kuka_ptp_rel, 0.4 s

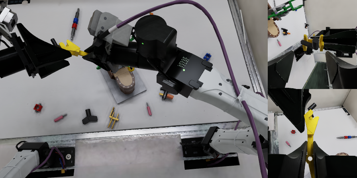R joints 52 79 75 -4 -21 -8, 232 78 356, 29 95 -11, 95 -29 9, 12. L joints -4 58 69 -37 53 -50, 225 136 359, 48 -83 -26, -15 -38 91, 68. Camera -30 -28 804, 33 -1 -94, -7 -100 -1

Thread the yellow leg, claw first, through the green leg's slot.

R: GRIP(0.0)
L: PTP_REL {A1 -2.62, A2 0.80, A3 -0.21, A4 1.82, A5 -2.65, A6 -1.03}
